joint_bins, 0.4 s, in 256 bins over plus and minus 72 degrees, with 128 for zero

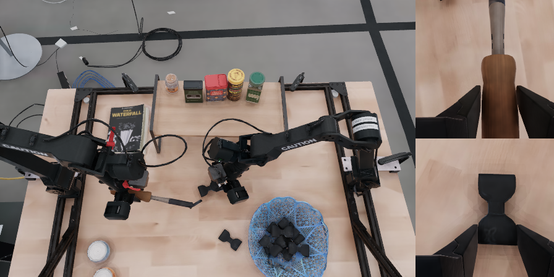R joints -4 112 68 -17 -13 -22, -3 -8 34, -20 47 -86, 93 37 -1, 32. L joints -11 67 54 -56 5 -4, -64 213 156, -15 -34 -93, -98 14 11, 30. Camera -306 22 1033, 42 0 -91, -2 -100 0

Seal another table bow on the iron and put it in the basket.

152 121 142 110 161 185 67 128 128 128 128 128 128 0
